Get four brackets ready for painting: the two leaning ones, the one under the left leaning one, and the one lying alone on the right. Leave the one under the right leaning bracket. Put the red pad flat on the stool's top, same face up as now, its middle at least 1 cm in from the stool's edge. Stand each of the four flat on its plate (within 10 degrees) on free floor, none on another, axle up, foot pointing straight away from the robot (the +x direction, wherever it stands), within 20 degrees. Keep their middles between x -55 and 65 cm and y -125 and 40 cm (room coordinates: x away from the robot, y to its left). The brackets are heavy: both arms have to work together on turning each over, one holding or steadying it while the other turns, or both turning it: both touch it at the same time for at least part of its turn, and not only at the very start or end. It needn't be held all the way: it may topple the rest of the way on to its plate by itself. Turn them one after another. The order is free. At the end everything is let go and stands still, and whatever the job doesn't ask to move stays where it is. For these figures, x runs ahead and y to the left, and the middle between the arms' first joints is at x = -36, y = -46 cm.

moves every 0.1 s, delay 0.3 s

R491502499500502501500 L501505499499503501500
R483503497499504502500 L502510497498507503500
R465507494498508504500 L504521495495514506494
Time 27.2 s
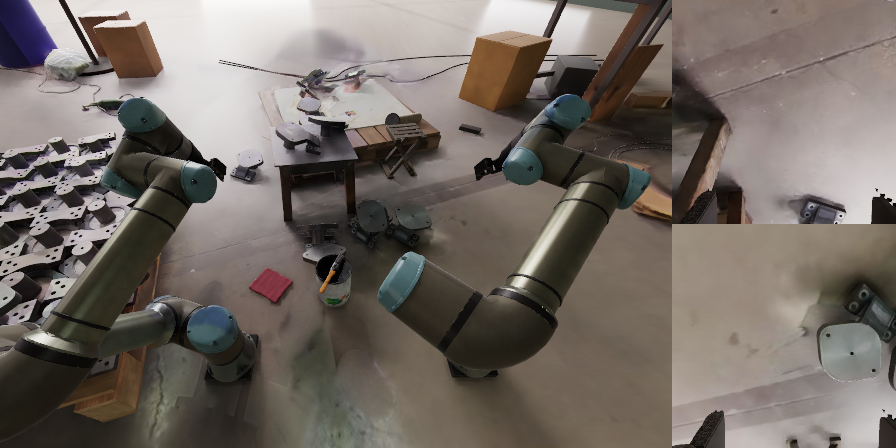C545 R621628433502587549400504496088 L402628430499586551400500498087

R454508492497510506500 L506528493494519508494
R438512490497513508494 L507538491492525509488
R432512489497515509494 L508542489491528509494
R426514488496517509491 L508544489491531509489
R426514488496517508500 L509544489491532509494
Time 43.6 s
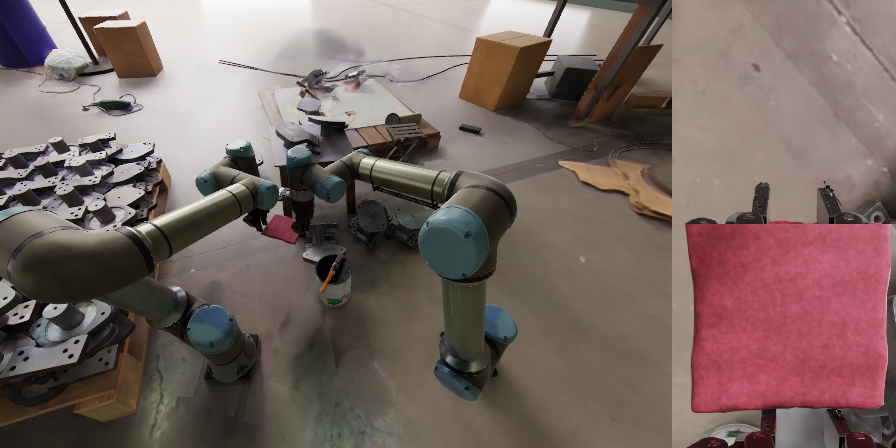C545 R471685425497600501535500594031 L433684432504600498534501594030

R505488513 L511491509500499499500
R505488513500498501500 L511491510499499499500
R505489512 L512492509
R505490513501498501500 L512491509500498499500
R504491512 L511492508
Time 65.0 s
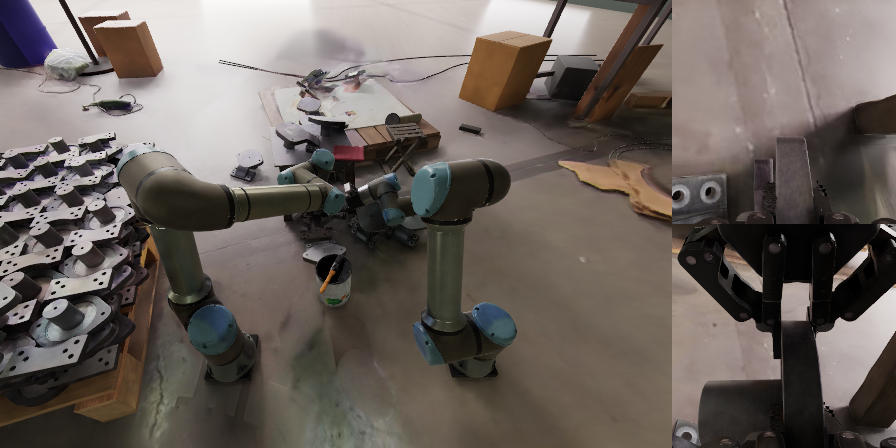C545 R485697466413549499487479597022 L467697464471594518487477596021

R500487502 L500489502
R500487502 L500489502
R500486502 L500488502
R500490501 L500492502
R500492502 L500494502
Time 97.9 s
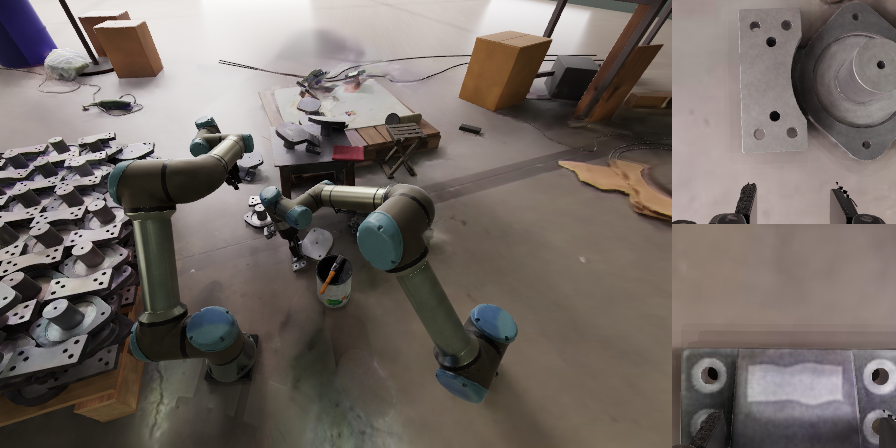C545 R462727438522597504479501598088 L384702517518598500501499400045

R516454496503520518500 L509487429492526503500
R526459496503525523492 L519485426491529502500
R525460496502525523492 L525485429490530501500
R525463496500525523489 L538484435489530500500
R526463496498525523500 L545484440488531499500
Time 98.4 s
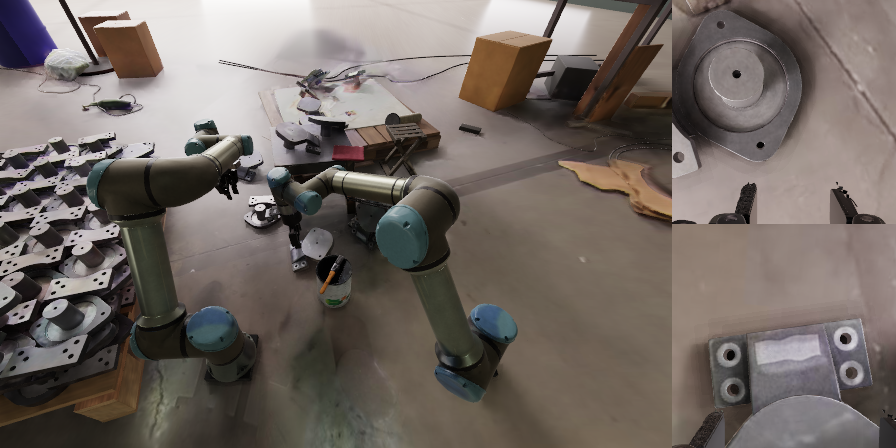C545 R464706437508600505497495600088 L386697490511598486470490405045

R526468496496524523493 L557485451488529498500
R526472496494524523500 L563486459488528498500
R525480496492524523492 L570487471489526497500
R525485496491523523500 L573487477489525496500
R526494496489522523492 L575488487489522495500
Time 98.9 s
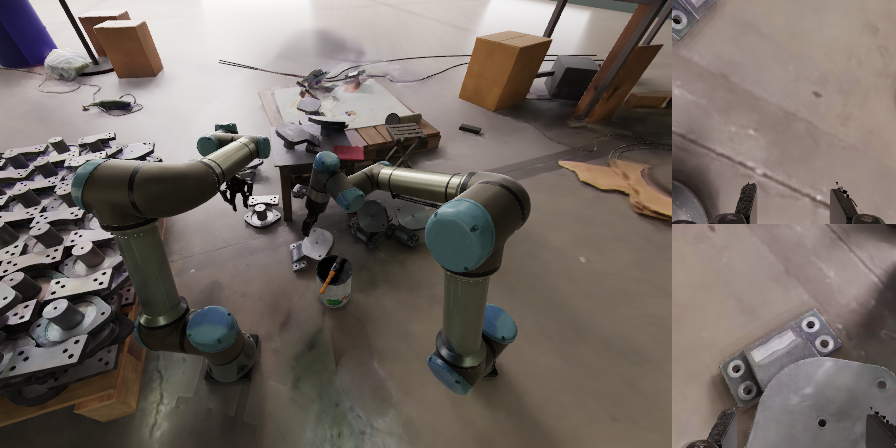C545 R476689436473596507536503593074 L405690463500594466431476432045

R526499496488522523500 L576489492489520495500
R526507496486521523493 L570491497490516495500
R526512496485520523500 L564492498492514496500
R526521496483518523493 L547495499494510497500
R526526496482517524500 L535496499496508498500
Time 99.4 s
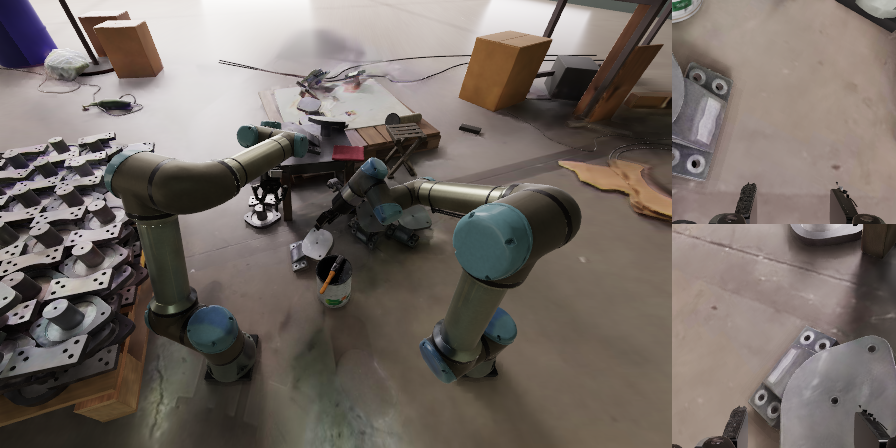C545 R488684434443582508560535572064 L438684455491587452410472466045

R526533495481515524493 L516499499497504499500
R526535495480514523500 L508500500
R526536496478512523493
R526536496477512523500
R513535497479509520494
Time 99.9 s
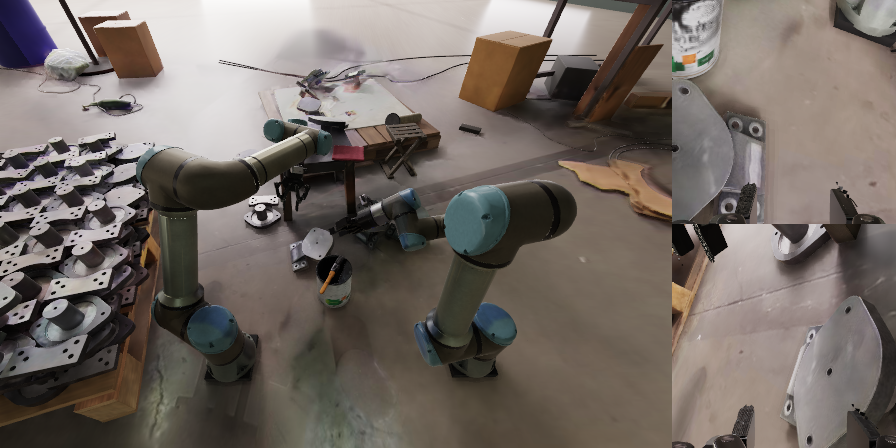C545 R498693433421560508557569545057 L455682454488584447406474480045

R499534498482507517500
R484525499490503510500
R480517500495501505500
R485506500
R494504500
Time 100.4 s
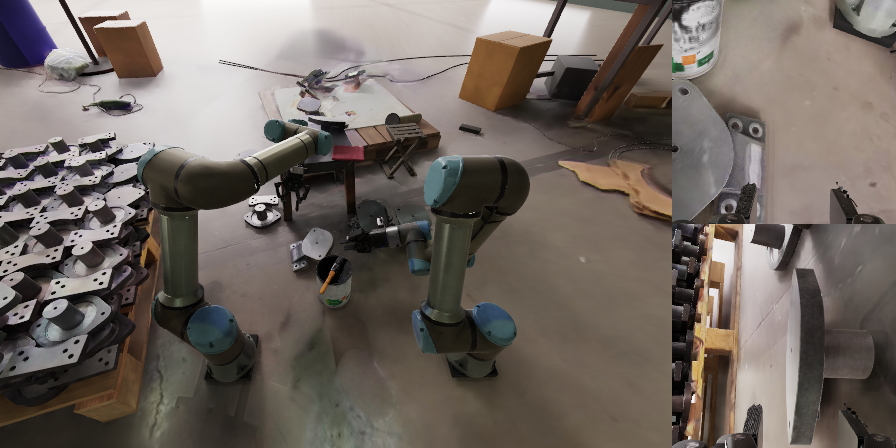C545 R506710432406532507533594508047 L455682454488583446406473481045

hold
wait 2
R494502499500501500500
R488504499500502500500
R481507500499502500494
R479508501499502500494
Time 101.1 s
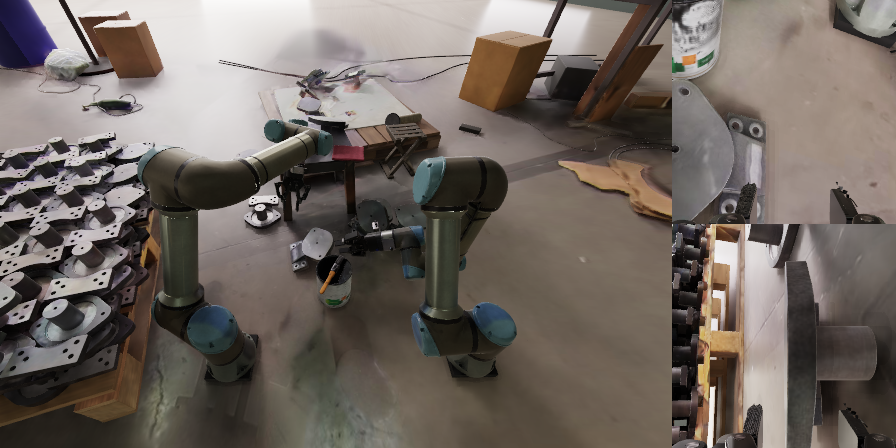C545 R501712432405530507530595506047 L455682454488583446406473481045

R478508501500501500493
R480507501
R482506501
R484506502
R490504501
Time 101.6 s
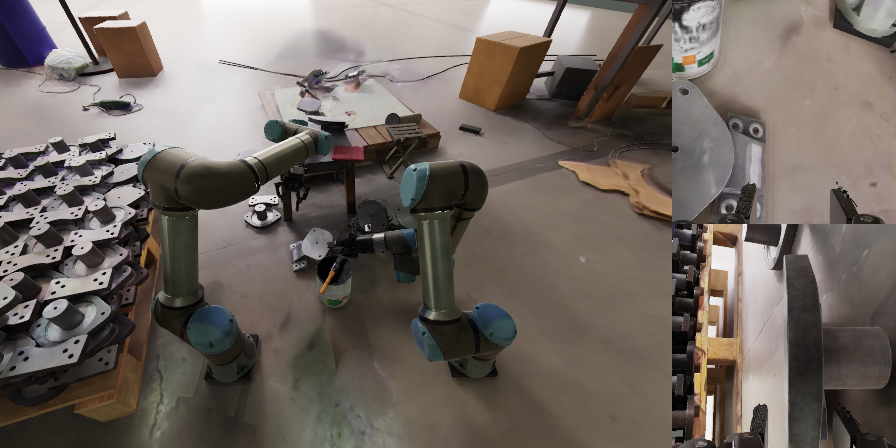C545 R493715432405530510531595505040 L455682454488583446406473481045

R496502500
hold
hold
hold
hold
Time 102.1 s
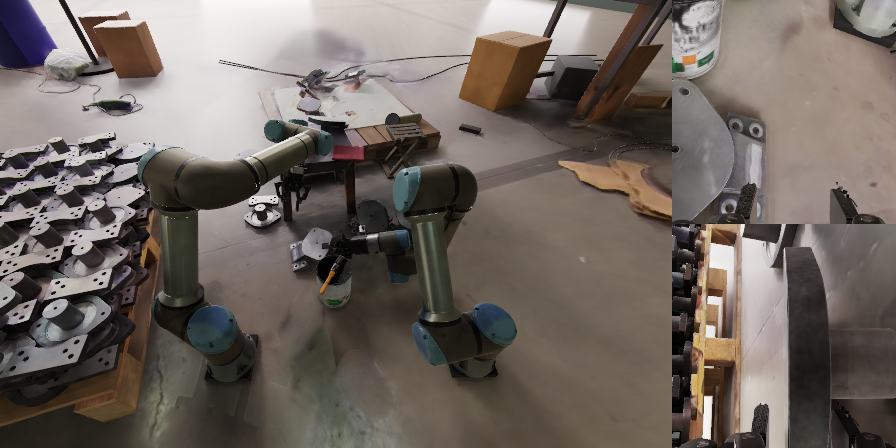C545 R488717433405530510531595505040 L455682454488583446406473481045

R499499500500500500489
R499498500499500500489
R498496500500500498491
R498495500500500497500
R496494499502500495500
R495491499502501495500
R493487499504502493500
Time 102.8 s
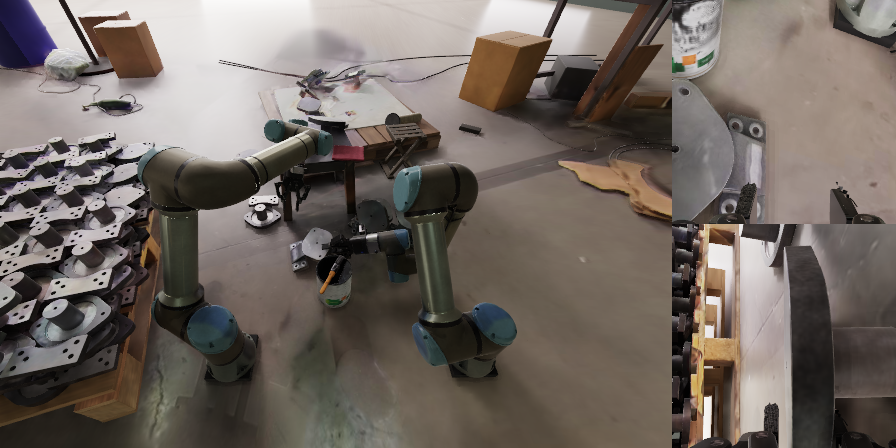C545 R488716433406531509532595504029 L455682454488583446406473481045

R492486499504502491500
R493488499503501493500
R492488499503501493500
R491487499503502492500
R489485499504502491500
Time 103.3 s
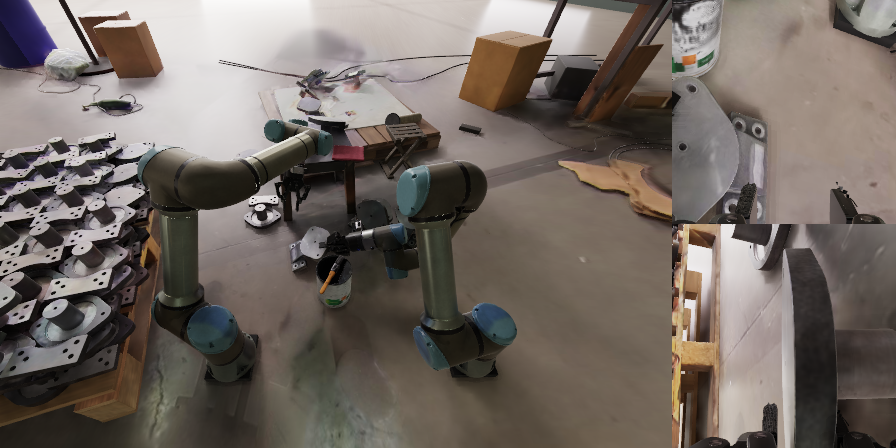C545 R485713432410542513543590506029 L455682454488583446406473481045

R489485500504502491500
R489486500505502491500
R488486499505502491500
R488487499505502491500
R487486499504502490500
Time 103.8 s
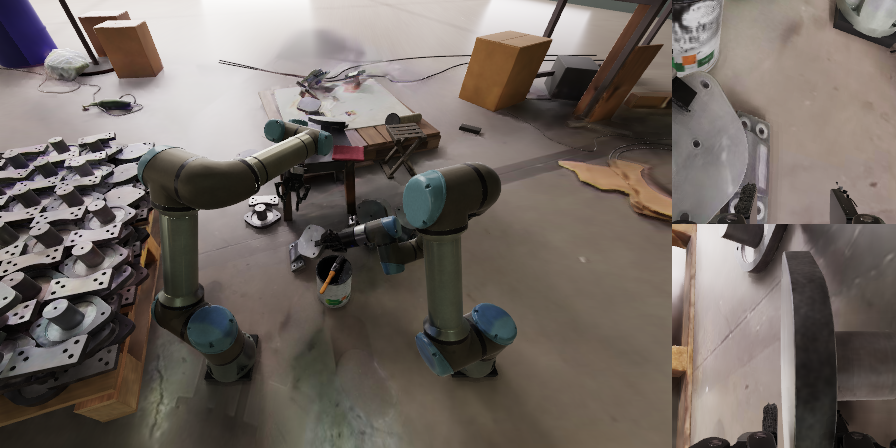C545 R482709431417553517555583508029 L455682454488583446406473481045

R488486500505502491500
R487487500505502491500
R486488500505502491500
R486488499504502491500
R486489499504501491500
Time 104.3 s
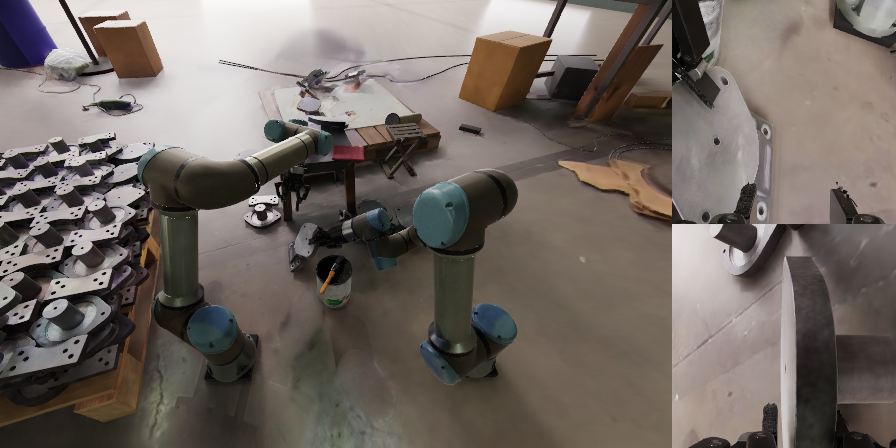C545 R477705431426564523567573511029 L455682454488583446406473481045

R486489498505501491500
R485489499505501491500
R486491499505502491500
R486491499504501491500
R486492498505501491500
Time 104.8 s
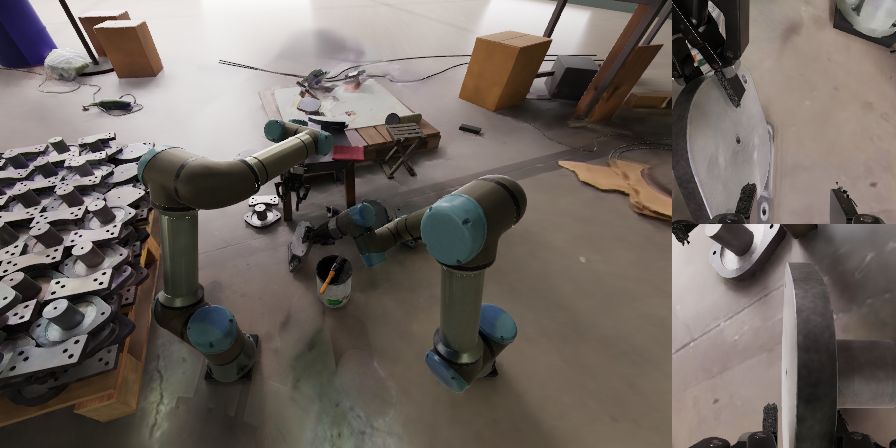C545 R471702430439573530579560513029 L455682454488583446406473481045

R491494499503500494500
R491494499503501495500
R491497499502501495500
R489495499503501494500
R490497499503500495500
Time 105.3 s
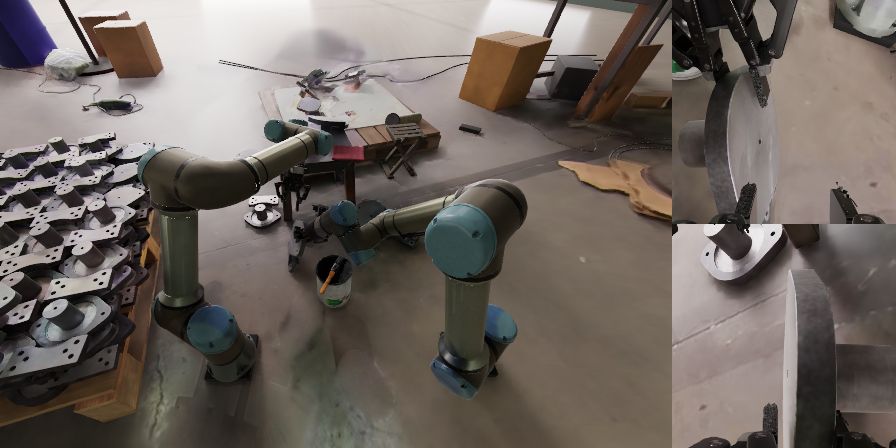C545 R466699429449579536586549515029 L455682454488583446406473481045

R492497499502500495500
R492498499502500496500
R493498499502501496500
R493498499502501496500
R494499499502500496500
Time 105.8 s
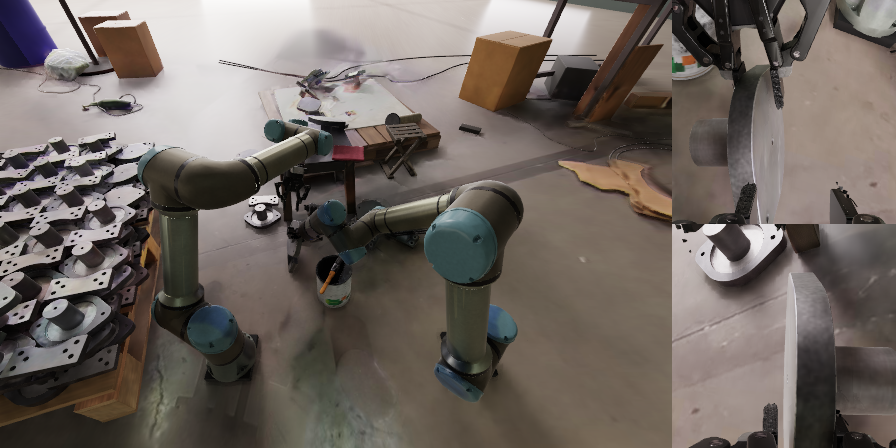C545 R463698429456581539590541516029 L455682454488583446406473481045

R494499499501500497500
R495499499501500498500
R495499499501500498500
R496500499501500498500
R496500499501500498500
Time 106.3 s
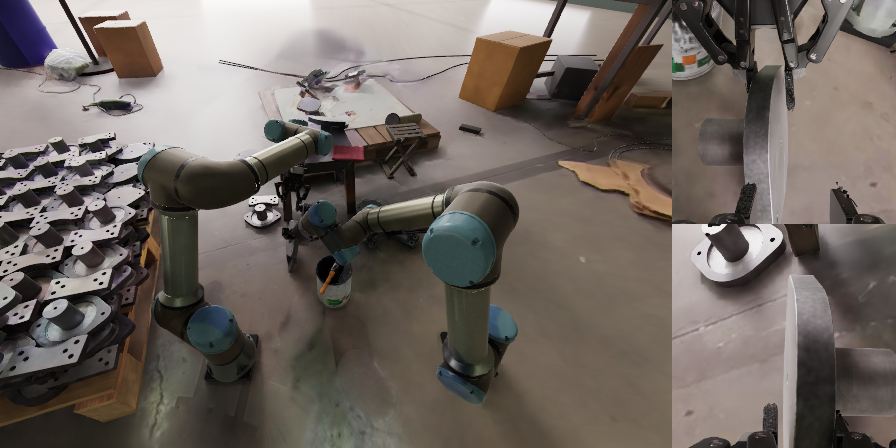C545 R460698428462582542592535516029 L455682454488583446406473481045

R496500500501500498500
R497500500
R497500500501500498500
R498500500
R497500499
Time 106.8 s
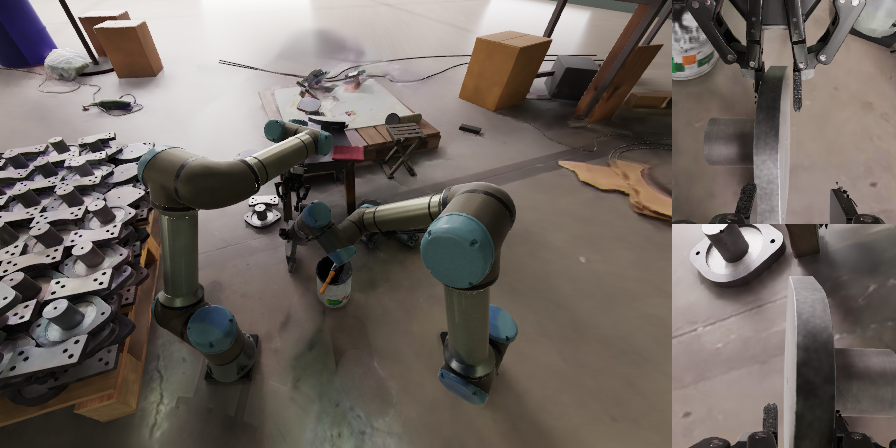C545 R458697428464583543593532516029 L455682454488583446406473481045

R497500499500500498500
R496500499
R496500499501500498500
R497500500501500498500
R497500500
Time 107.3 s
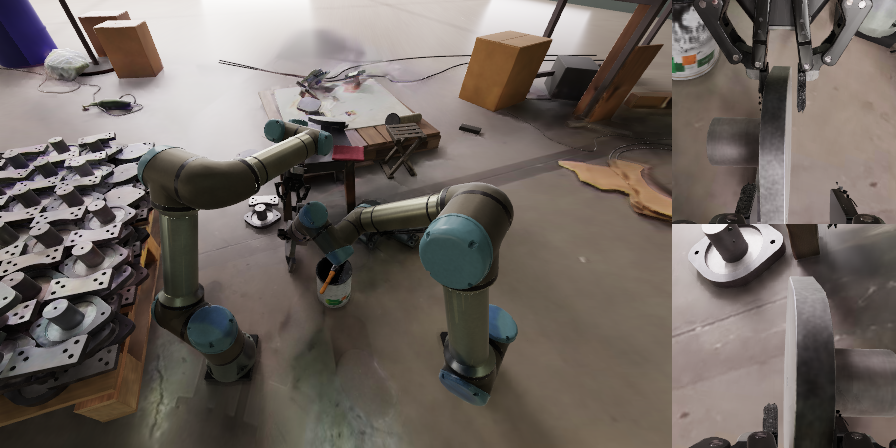C545 R458697428466583544594530516029 L455682454488583446406473481045

R497500500
hold
hold
hold
hold
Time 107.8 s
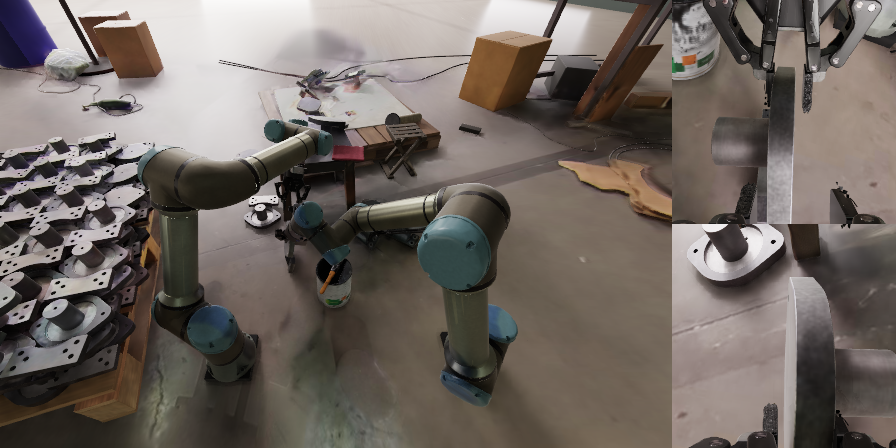C545 R457697428469584545595527517029 L455682454488583446406473481045

L500507496500501501500
L501514493500502502500
L501522488500503503495
L501524486500503503495
L499523485500502502493
L497520486
L496516488
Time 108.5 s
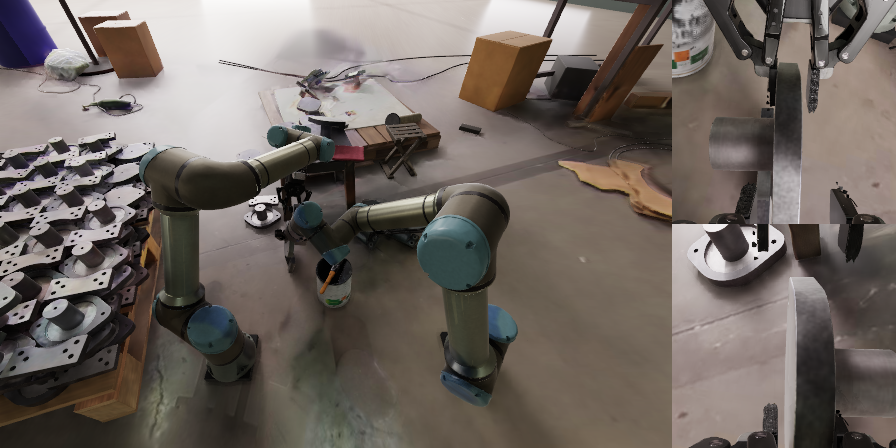C545 R456697428469584545595527517029 L456688452484583446406471483043

L497515489
L498509494
L499504497
hold
hold
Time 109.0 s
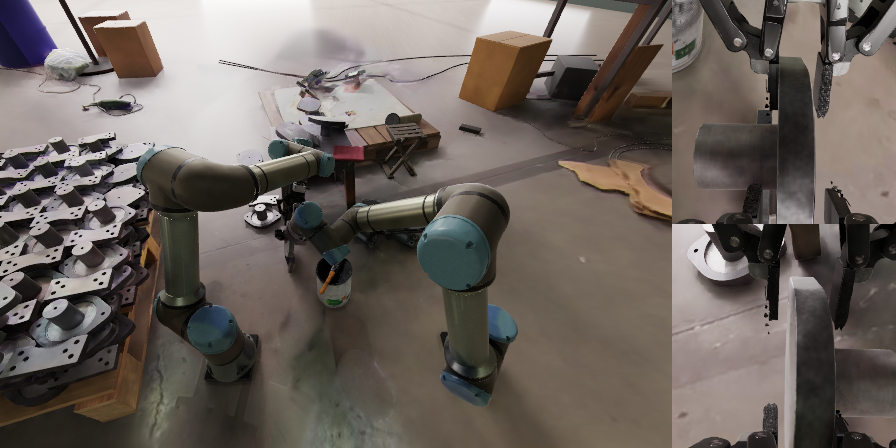C545 R456697428469584545595527517029 L455696446482583446406470484039

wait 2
R498499500 L500499500500500499489
R497498499 L499499500500500499489
R493498499501500497500 L498500500500500497489
R490498499502500495500 L496500499500500496500
R485499499502500491500 L491500499501500492500
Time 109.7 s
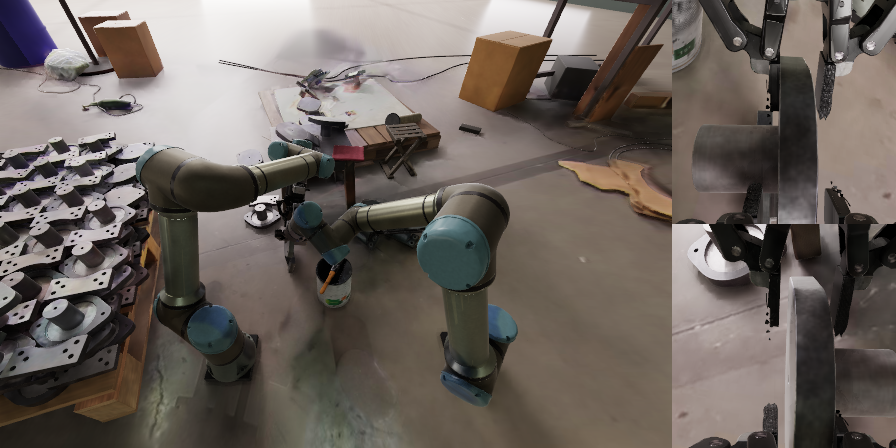C545 R456697428469584545595527517029 L455697446483583446406470484034

R483499498502500490500 L488500498502500489500
R480500497502500487500 L483500497502500486500
R479501497503500486500 L482501497502500485500
R478502497503500485500 L480502496502500484500
R478502497503500485500 L481502497503500484500
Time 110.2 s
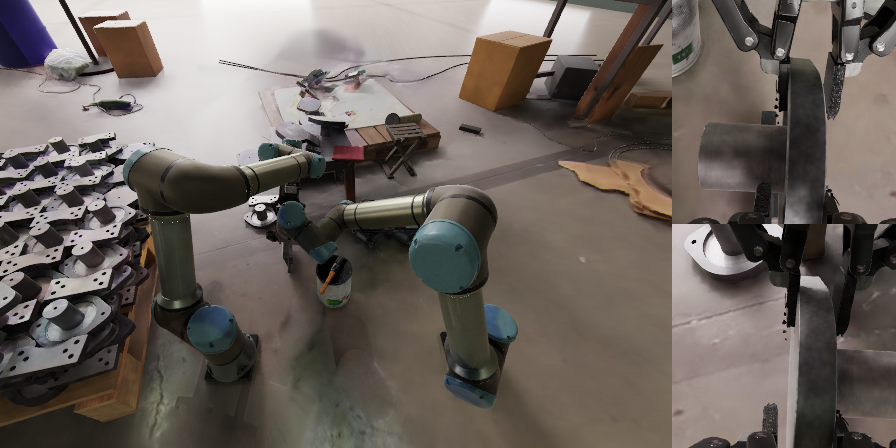C545 R451697427479586547597515517029 L451697445492585448403481484028

R480503497502500486500 L482502497502500485500
R482503497502500487500 L484502497502500486500
R486502497502500490500 L488502497502500489500
R489502498501500492500 L491501498502500492500
R498498498501500495500 L494498500501500494500
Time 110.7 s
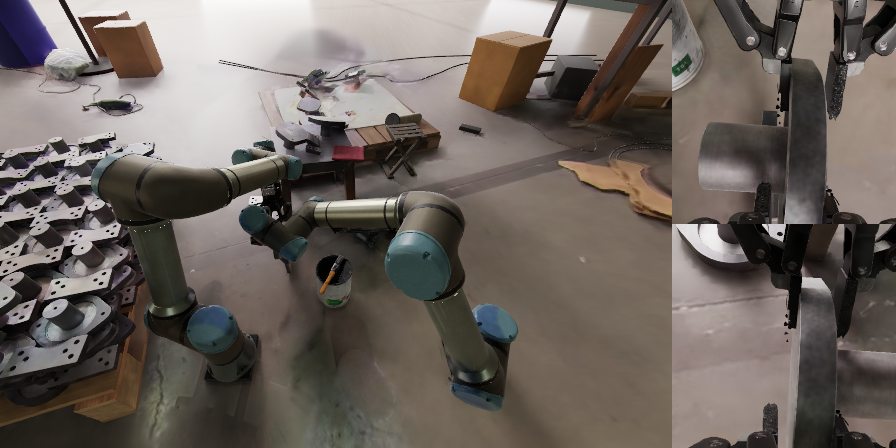C545 R441699425499587550598491517029 L441698444512586451401504484028

R505495498501500496500 L494496502500500495500
R505493497501500497500 L494494503500500496500
R500492497501500496500 L494494504501500496500
R495492496501500496500 L493495503501500496500
R495494496501500496500 L493495503501500496500
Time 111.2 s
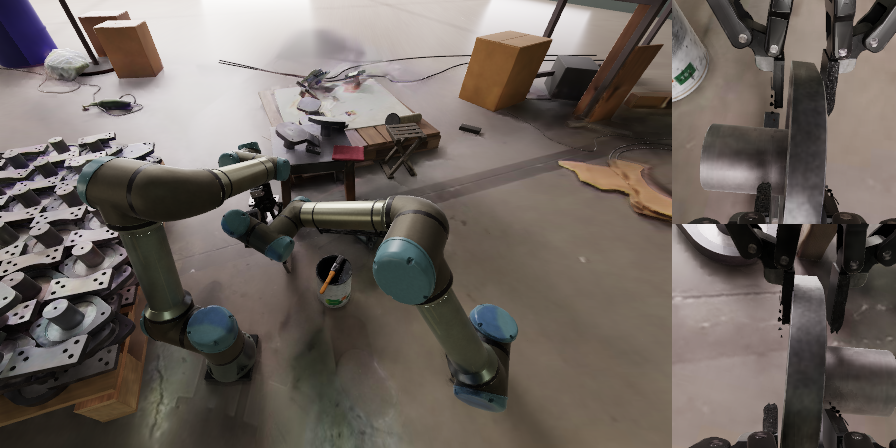C545 R439699424508585551597481517029 L438698443521585452402515484028

R494494496501500496500 L493495503500500496500
R494495496501500496500 L493494504500500496500
R494495496501500496500 L492495504501500496500
R495495496501500497500 L492495504501500496500
R496493496 L494494504
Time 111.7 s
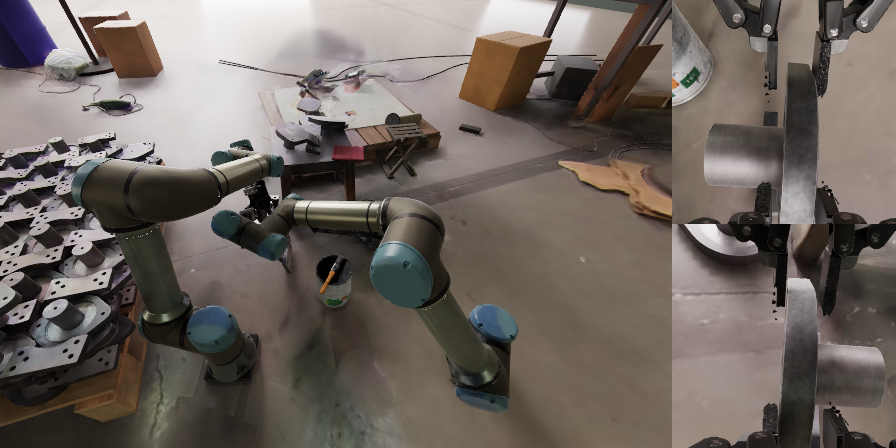C545 R437696422513584552595474517029 L434695444527584453404522484028

R498491496 L496491505
R498488494500500499507 L496489507500500500507
R498484492500500500507 L495486508500500500507
R498483492500500500513 L495487508500500500514
R499486493500500500507 L496489507500500500507
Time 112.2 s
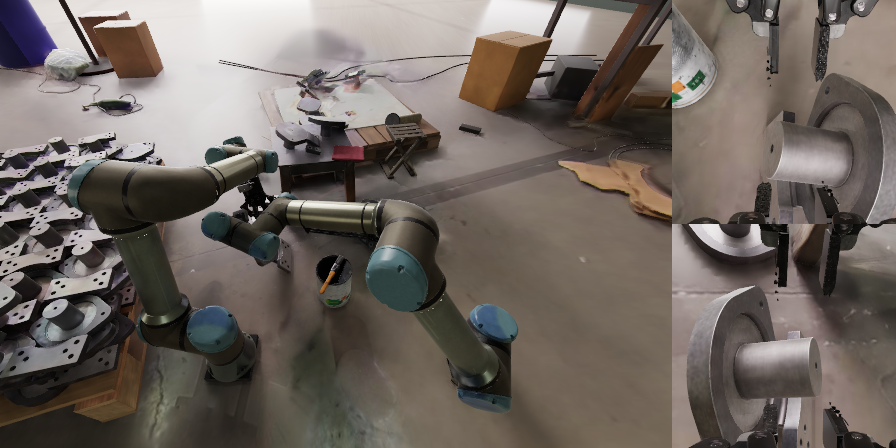C545 R435694420516583553594471517029 L431692446530584454405526484028

R499491497500500500506 L497495504500500500506
R499494499 L499498502
R500497501
R500497501
R501498501
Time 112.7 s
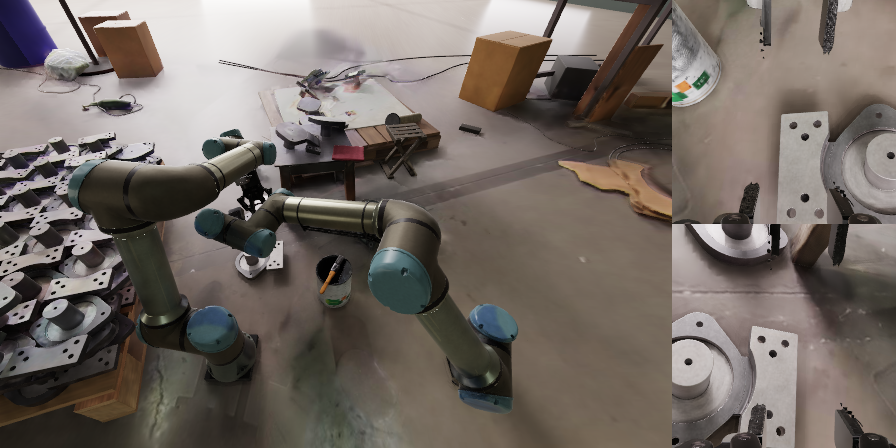C545 R434689417517583553594470517043 L430687449530584454405526484042

R501498501
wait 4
R501504498497501502500 L506494502500497503500
R502509497493502504500 L513489503500494505500
R505519493485504507495 L527477506500488510500
R506525491479505509495 L535470507501484513500
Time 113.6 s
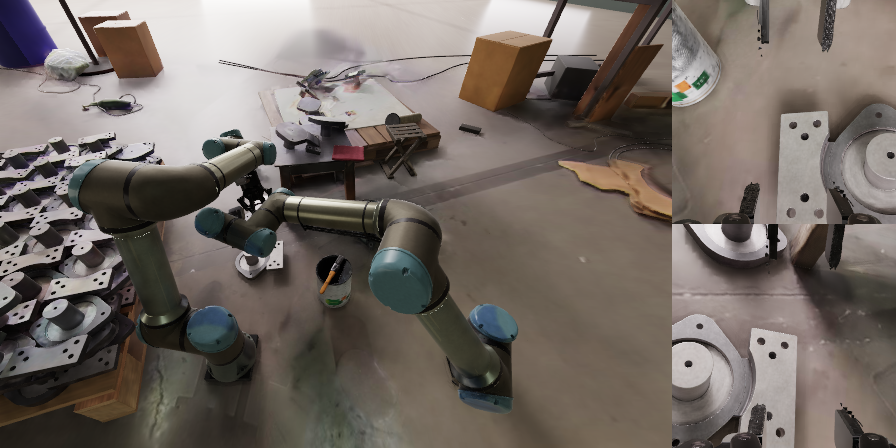C545 R434688417516584552594471517043 L430687449530584454405526484041

R508532488473506511491 L547459510502478517500
R509535487470507512500 L552455511503475519500
R508543488473507510493 L557451513504472519500
R507548490478506508500 L556452513504472518500
R503542494488503504500 L556452512505471517500
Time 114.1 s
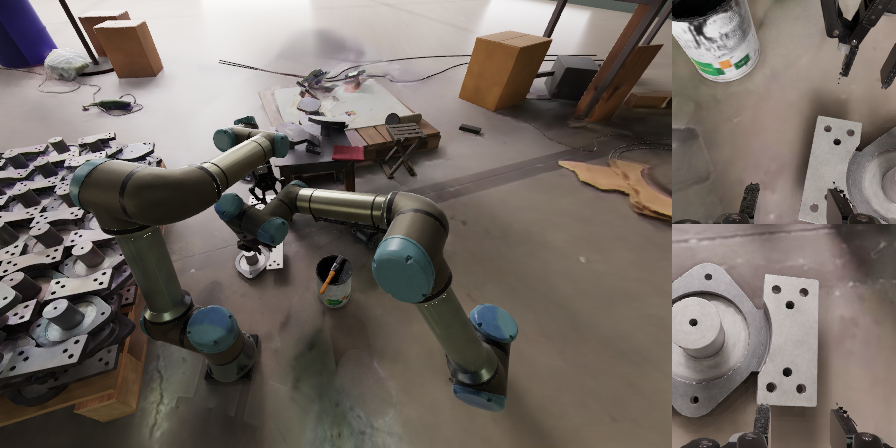C545 R437698413508596525598488516036 L444675452524589461408508462041

R502535498494501501500 L556452512505471516500
R500518499 L557453512506470515500
R500510499 L556453513507471514500
R500503499 L556453512508470514500
L556453512508470513500
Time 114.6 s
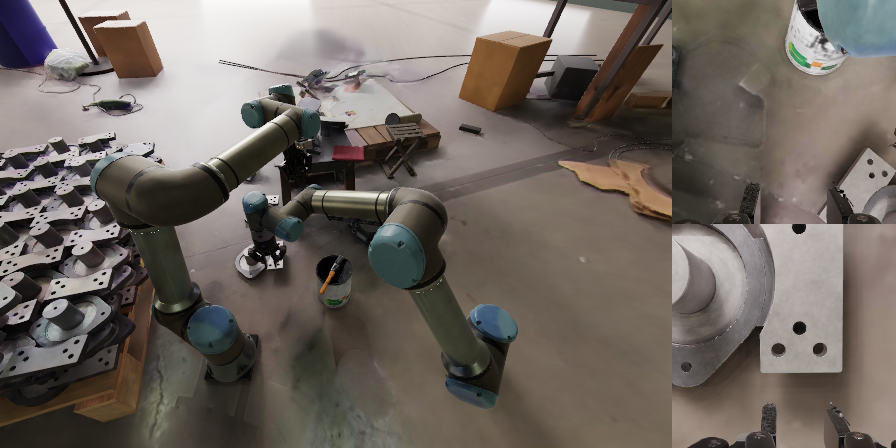C545 R439715410500600501599500511031 L470653458512596476435490425041

L551457511508472511500
L546462510508476509500
L533473507506482506500
L524480505505487504500
L511491503502494502500
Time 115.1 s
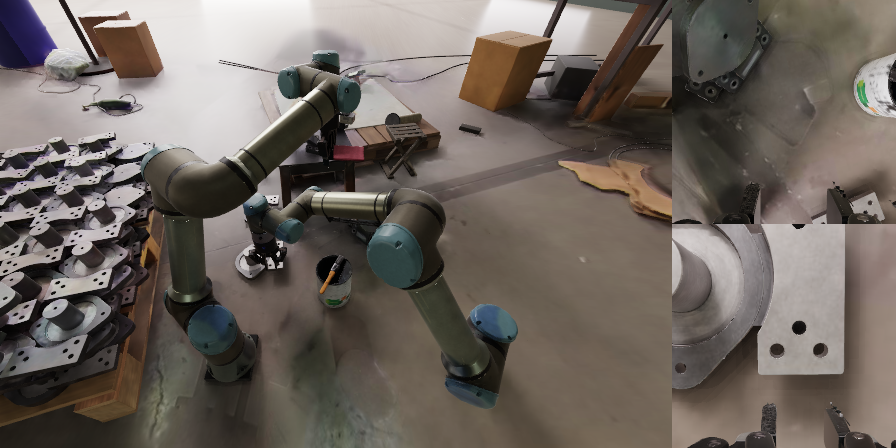C545 R439716410500600500599500511031 L495632464500600491477491403041

L505496501
hold
hold
hold
R501506500
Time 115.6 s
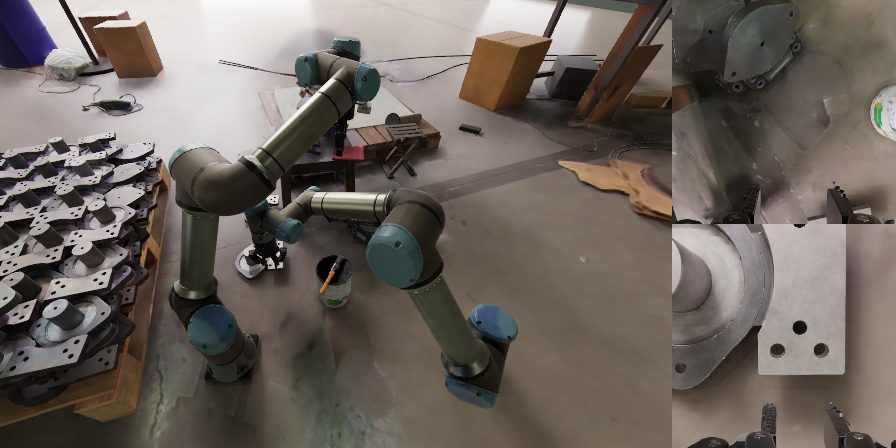C545 R439717410500600500599500511031 L503626466496600496492496400041

R502512501
R502513500
R502513501
R502514501
R502518501
R502515501
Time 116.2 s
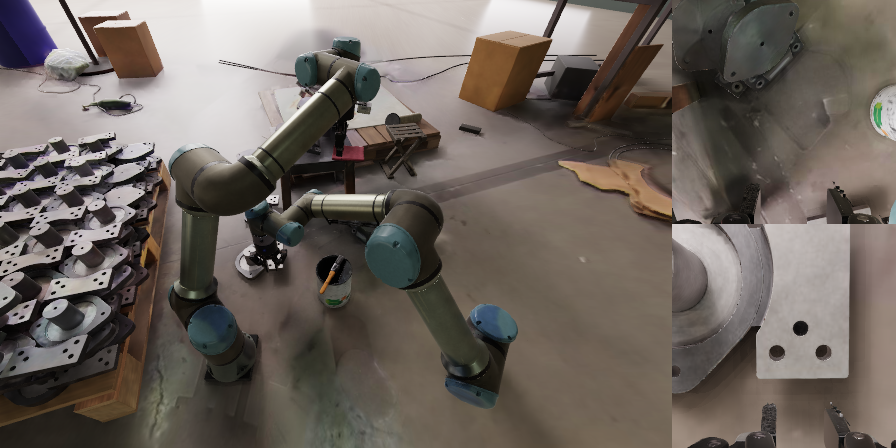C545 R439720410500600500599500511031 L503626466496600496492496400041

R501515501
R501515502
R501518502
R502512501
R501509504
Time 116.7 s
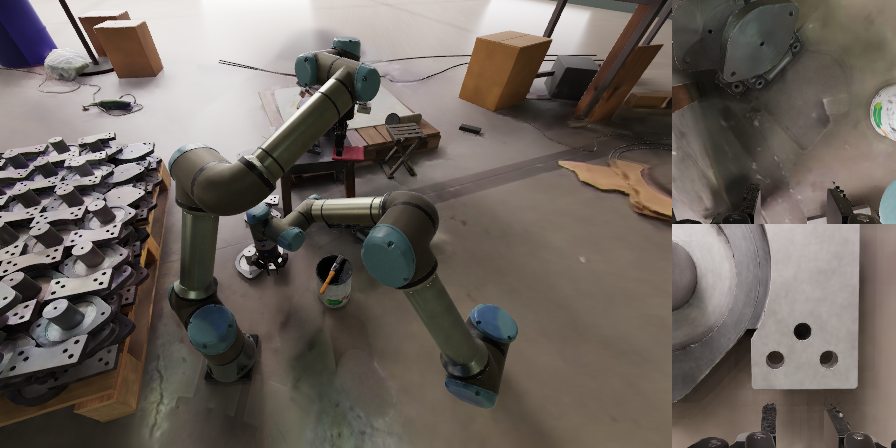C545 R439726410500600500599500511031 L503626466496600496492496400041

R501507508
R501506511500498500500
R502502510500496500500
R504500510500492500500
R506500513500491500500
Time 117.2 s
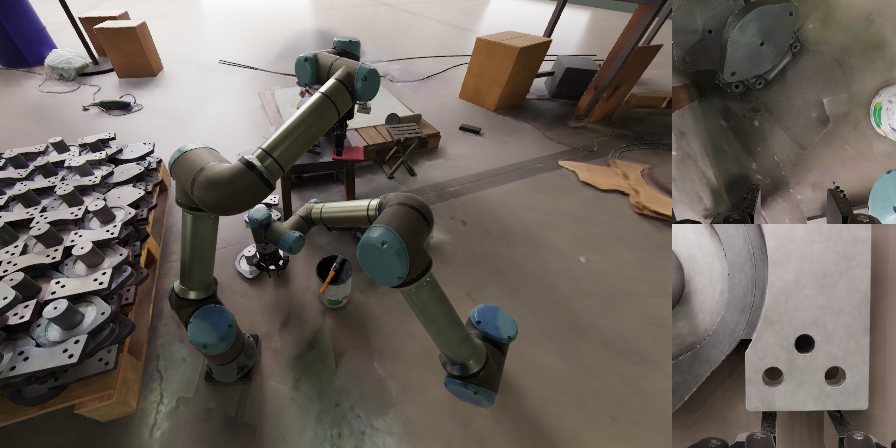C545 R439731412500600500599500512031 L503626466496600496492496400041

R507500517500489500500
R507500518500488500500
R505499514500491500500
R504499514501492500500
R503499515501491500500
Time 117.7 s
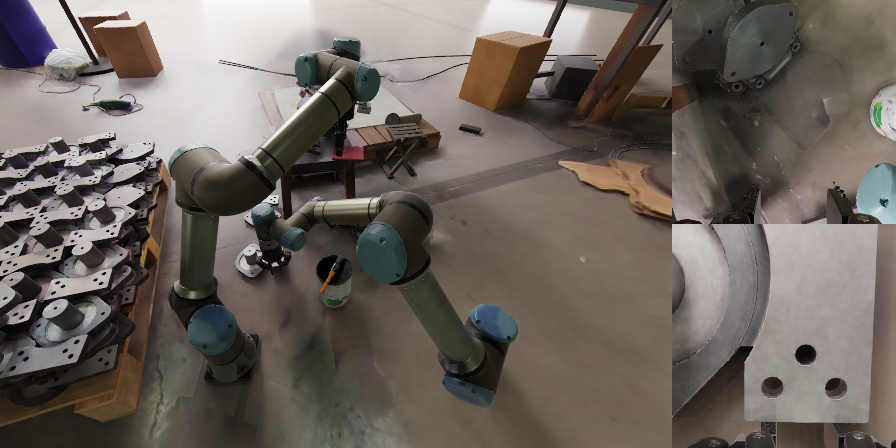C545 R441732416500600500597500523031 L503626466496600496492496400041

R503499514501492500500
R503499514500491501500
R503499514500490501500
R502499514500491500500
R501499514501492500500
